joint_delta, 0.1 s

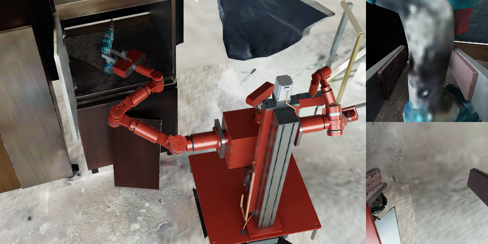R joints 141 -58 -102 -102 51 142 26, 368 -415 -338, 0 -1 -100, -1 -100 1, 94. L joints -31 36 18 -112 -20 101 -86, 591 631 119, 70 72 -1, 71 -70 -6, 45. Torso joints 120. Base. Head 33 13. Camera -1480 658 2032, 63 -12 -77, -19 -98 0

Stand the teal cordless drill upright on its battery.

L503499500497498502497455 B500500500 E499500
